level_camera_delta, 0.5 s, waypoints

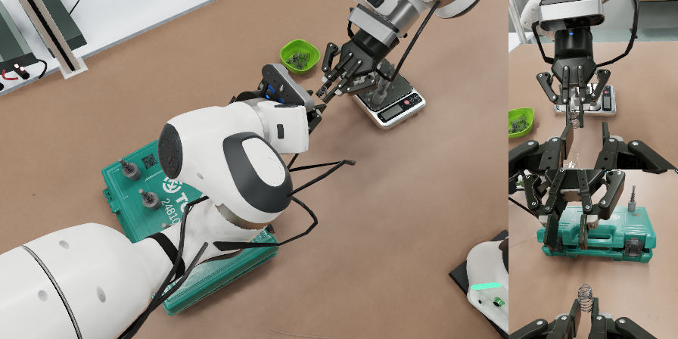R 155 644 482, -64 56 -52, -63 0 78, 18. L 119 592 425, 73 47 50, 56 0 -83, 36. Camera 810, 1 90 43, 100 -1 0

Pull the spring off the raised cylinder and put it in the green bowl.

R504547643543465460482 L385490404500499500499
